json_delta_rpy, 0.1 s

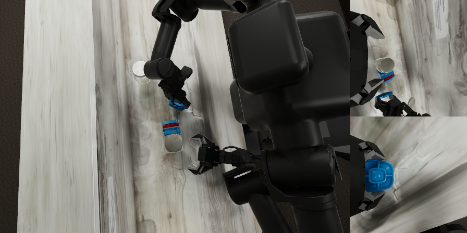R 232 -86 64, -14 18 -97, -77 59 22, 89. L 231 172 251, 75 -18 -64, -23 -97 -1, 107. Camera 286 166 1024, -3 -19 -98, -99 12 0

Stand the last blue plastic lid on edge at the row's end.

{"right": {"position": {"x": 7.7, "y": 5.5, "z": 1.0}, "rotation": {"roll": 2.6, "pitch": -1.9, "yaw": 2.3}, "grip": 0.73}}
